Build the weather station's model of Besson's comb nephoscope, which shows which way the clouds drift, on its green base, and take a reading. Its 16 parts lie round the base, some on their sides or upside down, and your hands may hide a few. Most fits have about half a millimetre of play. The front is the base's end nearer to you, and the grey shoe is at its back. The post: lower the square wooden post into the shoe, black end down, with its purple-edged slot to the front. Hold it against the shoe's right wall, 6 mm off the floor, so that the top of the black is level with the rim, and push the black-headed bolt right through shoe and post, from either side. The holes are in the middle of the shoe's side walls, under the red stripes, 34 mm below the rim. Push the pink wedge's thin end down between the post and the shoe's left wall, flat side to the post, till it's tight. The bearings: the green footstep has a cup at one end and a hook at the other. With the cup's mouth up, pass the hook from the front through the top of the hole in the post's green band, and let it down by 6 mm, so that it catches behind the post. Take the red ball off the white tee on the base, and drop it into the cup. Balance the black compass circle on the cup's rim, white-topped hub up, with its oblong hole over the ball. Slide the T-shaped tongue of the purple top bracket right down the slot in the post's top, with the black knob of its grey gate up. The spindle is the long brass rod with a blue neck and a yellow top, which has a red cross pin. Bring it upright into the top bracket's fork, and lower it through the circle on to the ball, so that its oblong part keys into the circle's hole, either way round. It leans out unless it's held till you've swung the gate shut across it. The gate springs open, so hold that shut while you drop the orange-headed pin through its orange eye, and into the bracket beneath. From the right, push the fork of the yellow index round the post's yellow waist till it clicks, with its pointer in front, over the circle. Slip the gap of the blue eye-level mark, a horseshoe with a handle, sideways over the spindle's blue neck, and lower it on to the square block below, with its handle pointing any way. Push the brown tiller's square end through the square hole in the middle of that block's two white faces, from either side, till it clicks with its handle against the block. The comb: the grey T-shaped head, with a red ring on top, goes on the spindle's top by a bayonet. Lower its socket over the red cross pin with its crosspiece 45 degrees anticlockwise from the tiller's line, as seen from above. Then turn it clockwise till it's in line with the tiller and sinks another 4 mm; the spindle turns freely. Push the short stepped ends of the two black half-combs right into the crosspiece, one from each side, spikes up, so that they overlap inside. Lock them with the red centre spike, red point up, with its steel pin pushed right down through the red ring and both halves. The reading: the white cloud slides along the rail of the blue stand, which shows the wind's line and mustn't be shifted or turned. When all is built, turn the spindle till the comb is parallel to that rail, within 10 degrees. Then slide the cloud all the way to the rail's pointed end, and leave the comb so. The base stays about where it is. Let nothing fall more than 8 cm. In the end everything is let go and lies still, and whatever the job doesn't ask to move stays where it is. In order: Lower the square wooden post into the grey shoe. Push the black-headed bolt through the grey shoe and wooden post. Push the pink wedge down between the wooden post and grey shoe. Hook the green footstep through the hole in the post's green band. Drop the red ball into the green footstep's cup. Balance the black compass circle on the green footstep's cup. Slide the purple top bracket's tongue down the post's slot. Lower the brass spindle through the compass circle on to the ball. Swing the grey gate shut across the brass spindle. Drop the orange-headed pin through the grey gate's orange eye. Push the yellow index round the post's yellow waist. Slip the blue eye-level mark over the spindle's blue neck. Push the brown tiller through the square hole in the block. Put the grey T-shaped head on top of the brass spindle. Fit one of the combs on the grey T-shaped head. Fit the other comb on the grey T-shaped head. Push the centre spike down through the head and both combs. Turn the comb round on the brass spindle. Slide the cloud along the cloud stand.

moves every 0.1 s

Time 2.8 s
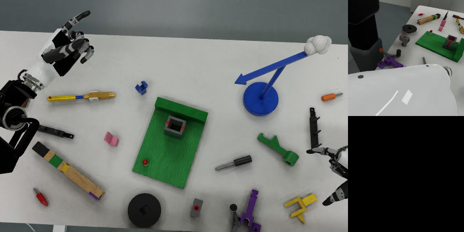C572 R581698280414547480475495597095e622633202 L455670355572439533498546589101e407657254

L497504496501501505460
L494508492501501510460
L490513487502502516462
L489517482503503520478
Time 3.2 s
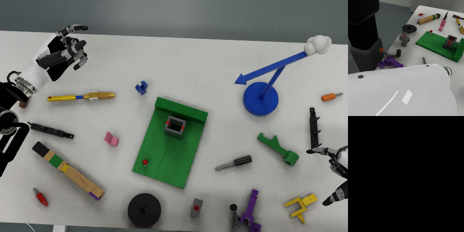C572 R581698280414547480475495597095e622633202 L453675351583452529493542590042e403654251

L488518480503504522494
L490518478504505522500
L492518477505506522500
L494519476504507522500
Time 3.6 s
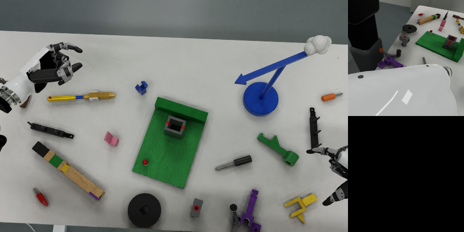C572 R581698280414547480475495597095e622633202 L448684341596481519488532594037e396649247

L494518475504508521500
L495518475505508521500
L496519474505509521500
L497519473505510520500
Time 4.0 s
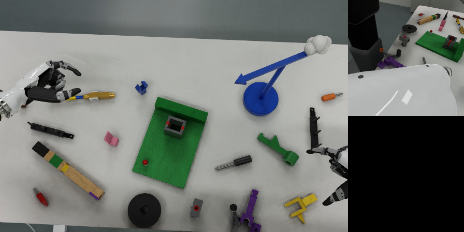C572 R581698280414547480475495597095e622633202 L446693330599511505492521597037e392643243

L496519473505510520500
L496520473504510519500
L495519473505511519500
L495520472505511520500
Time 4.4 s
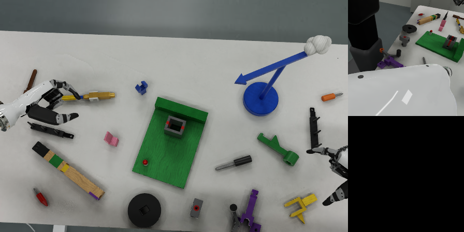C572 R581698280414547480475495597095e622633202 L443702319591540492503512599037e389638239

L494519473505511519500
L494520473505512519500
L493520473505512519500
L492519474505511519500
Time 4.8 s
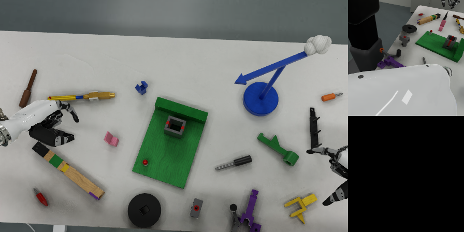C572 R581698280414547480475495597095e622633202 L439711308573566482518507598037e386634235

L491518475506511519500
L491517476506512518500
L491516477506512518500
L491516478507512518500
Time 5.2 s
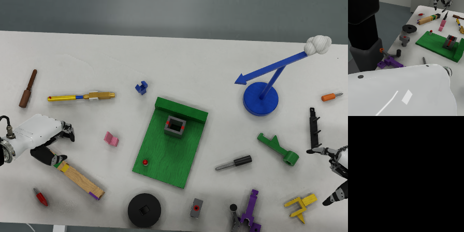C572 R581698280414547480475495597095e622633202 L435719298548585479534504594037e385631232

L493514479508512517500
L494513480508512517500
L496510482509512516500
L498508483510512514500
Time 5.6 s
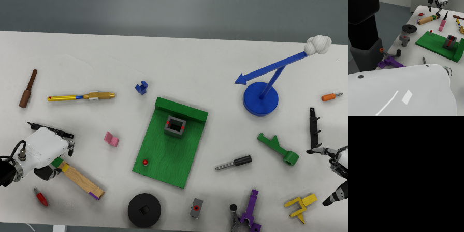C572 R581698280414547480475495597095e622633202 L432723291522597486550501586037e384629229

L500505486508510510500
L501504488505508508500
L500502494503504504500
L500501497
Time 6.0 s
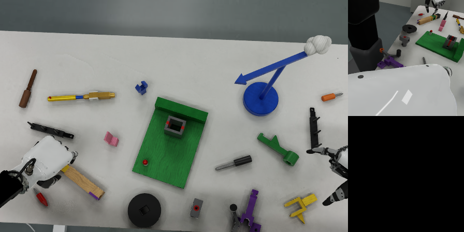C572 R581698280414547480475495597095e622633202 L432724288512599492558500581037e383629227

hold
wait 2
L500507499
L501512499
L502514499
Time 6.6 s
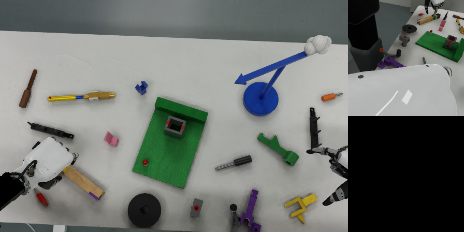C572 R581698280414547480475495597095e622633202 L432727288512599492558499581037e384630228

L502513499
L501512499
L500510500
L500509500
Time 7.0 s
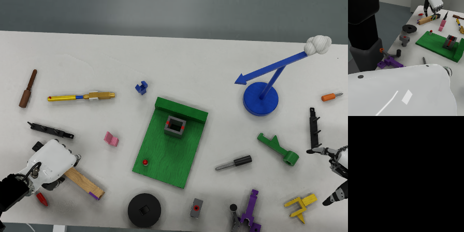C572 R581698280414547480475495597095e622633202 L432732287512599492558499581037e384633231

L500508500
L500504500
hold
hold
hold
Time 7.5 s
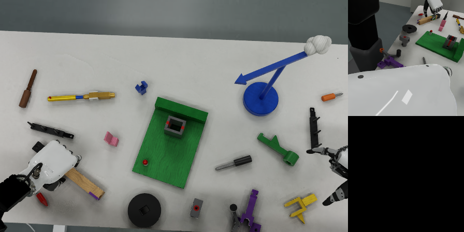C572 R581698280414547480475495597095e622633202 L432733287512599492558500581037e385634232

L500500501500500501465
L500500500500500501465
L501500500500500500481
L501500500500500500481
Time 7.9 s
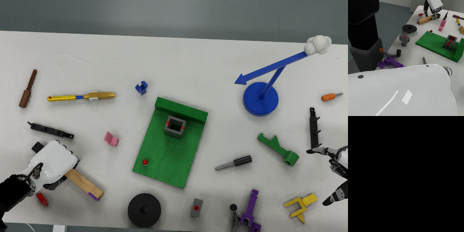C572 R581698280414547480475495597095e622633202 L432733287511599492558500581026e385634232

L501500500500500500481
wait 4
L500495500
L500489500
L499484502
L499481502
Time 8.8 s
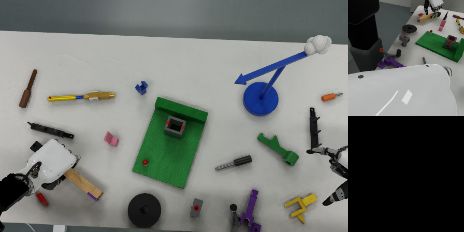C572 R581698280414547480475495597095e622633202 L432729287511599491558501581026e384631230

L500477504500499499490
L500474506499497499490
L508466512498494495490
L516459516496492491490
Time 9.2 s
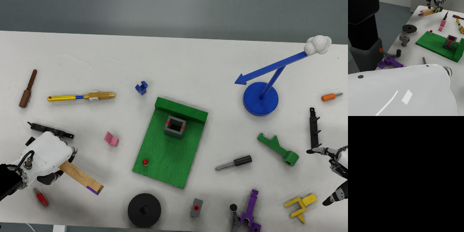C572 R581698280414547480475495597095e622633202 L434720289515598488554502584026e383627226

L529458519495492487490
L540460520494493483490
L547467518493496481490
L548472517493497480490
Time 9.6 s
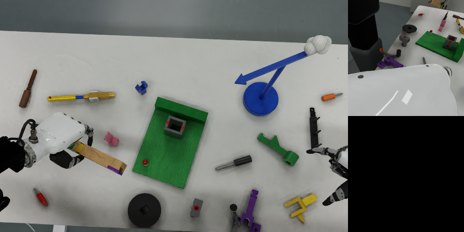C572 R581698280414547480475495597095e622633202 L452703296542588479544500590026e385627231

L546477514493497480490
L543479513493497480490
L539481513493497479490
L535484513492498479490
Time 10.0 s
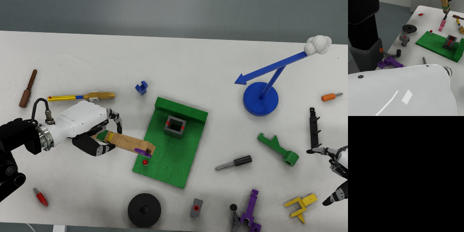C572 R581698280414547480475495597095e622633202 L470694300568568472540499592026e389630239

L531486513492498480490
L529486514492497480490
L527488515492497479490
L525490516493498479490
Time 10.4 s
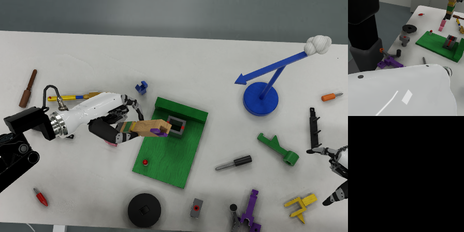C572 R581698280414547480475495597095e622633202 L483689305586540467536499593026e394637246

L523493516493498479490
L523494516492498479490
L523498516492498480490
L523500516493498480490
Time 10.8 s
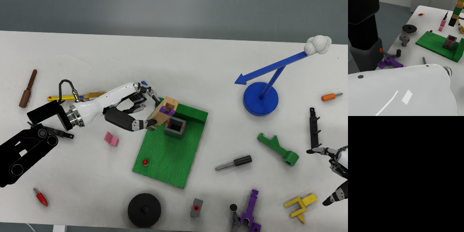C572 R581698280414547480475495597095e622633202 L494686311594509467533500594026e401648252

L519504513494499482490
L516506510495499485490
L512506507496499489490
L509506504497500492490
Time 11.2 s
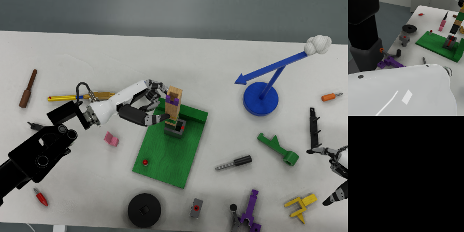C572 R581698280414547480475495597095e622633202 L500688314594488467533501594026e409658255

L505508503498500496490
L502511502e507515497
L500507501e503511496
L499502502
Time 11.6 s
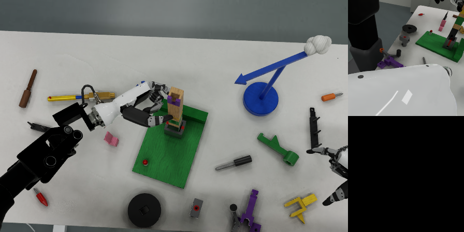C572 R581698280414547480475495597095e622633202 L502691315593486467533502594026e412662254

hold
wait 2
L499502502501499500490
L500504503
L500505501
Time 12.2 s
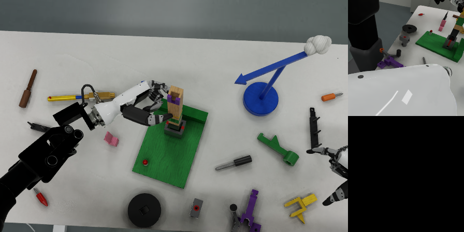C572 R581698280414547480475495597095e622633202 L502692316594486468532501595026e413663254

L500504500
L500506500
L500506499e502510495
L500507499e501511494
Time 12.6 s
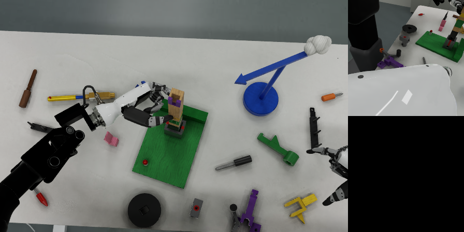C572 R581698280414547480475495597095e622633202 L502694315594486468533501595026e414665254

L499506501
L499504500
hold
hold
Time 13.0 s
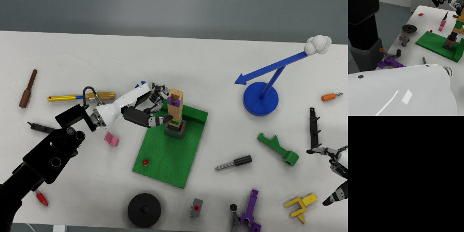C572 R581698280414547480475495597095e622633202 L502695316594486468532501595026e414667253

hold
L500505500
L500509500
L501511499
L502512499
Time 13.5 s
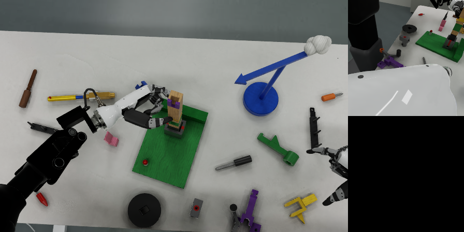C572 R581698280414547480475495597095e622633202 L502698316594486468532501595026e416668253

L503512499
L503512499e508512496
L502509499e506511495
L501507500
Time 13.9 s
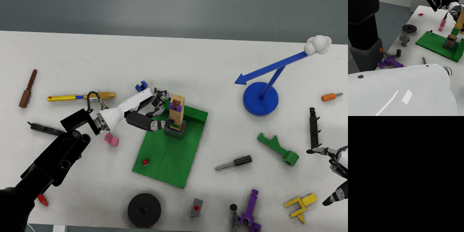C572 R581698280414547480475495597095e622633202 L502702315594486468532500595026e419672252

L501505500
L501504500
L500502499
L500501499
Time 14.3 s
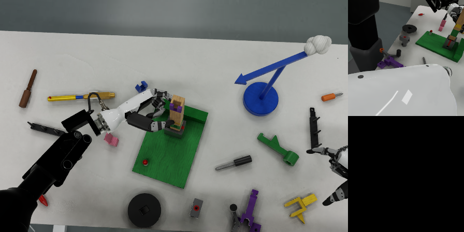C572 R581698280414547480475495597095e622634202 L503704315594486468532501595026e420673252

hold
hold
R492508503501498499460
R485516506502497497460
R473525511503495497462
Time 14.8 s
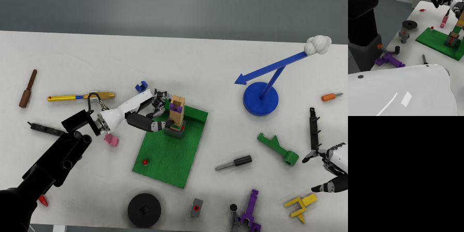C572 R577703282416550479472494596049e621637205 L503704315594486468532501595026e420673252

R466530513504493496478
R460532516506492496493
R458532518507493496500
R457530517506493497500
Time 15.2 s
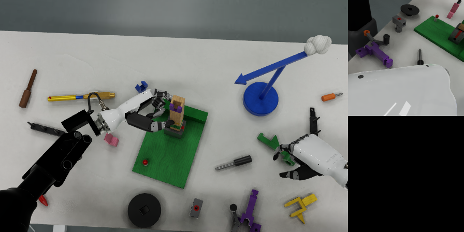C572 R565715288422558476463490592033e620647213 L503704315594486468532501595026e420673252

R458527517506493497500
R465521514505495497500
R470516510504496498500
R484508506502498500500
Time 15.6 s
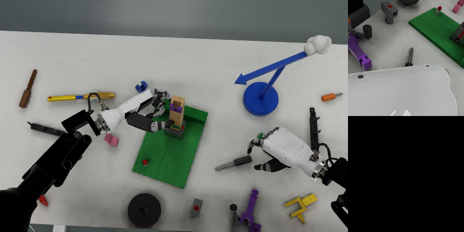C572 R551725294428564474456485588033e616656222 L503704315594486468532501595026e420673252

R493502502
hold
hold
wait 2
R498505500
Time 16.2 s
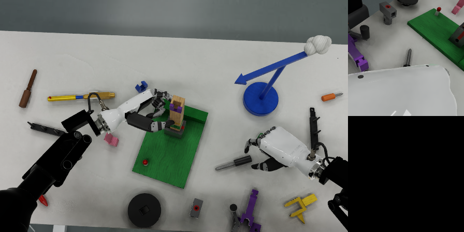C572 R550725294427564474456485588033e615657223 L503704315594486468532501595026e420673252

R496511500
R495514498
R495513499
R496511499
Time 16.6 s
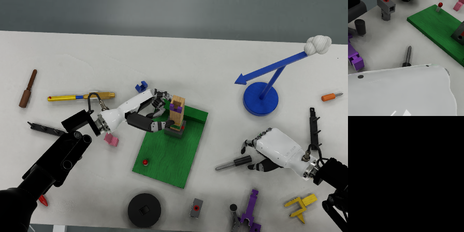C572 R548730294427564475456485588033e613660224 L503704315594486468532501595026e420673252

R496510499
R497509499
R497508499
R498505499
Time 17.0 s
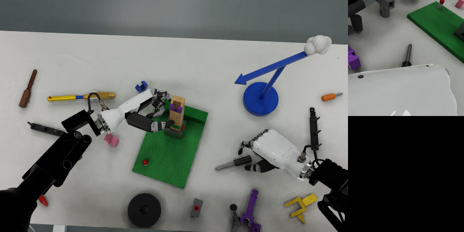C572 R547732295427564474456485588033e612662225 L503704315594486468532501595026e420673252

R499502499
hold
hold
R500501499500500499469
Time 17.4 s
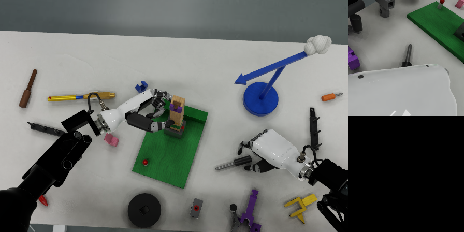C572 R547733294427564475456485588025e612663225 L503704315594486468532501595026e420673252

R500501499500500499469
R500500499500499500488
R501500500500500500488
R501500500500500499488
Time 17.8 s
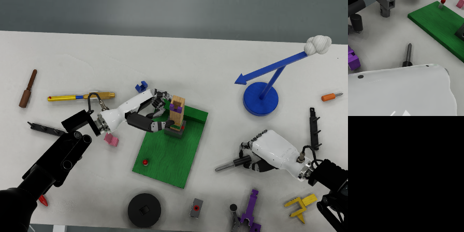C572 R547733294427564474455485588018e612662225 L503704315594486468532501595026e420673252

hold
hold
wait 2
R501495500
R501490500
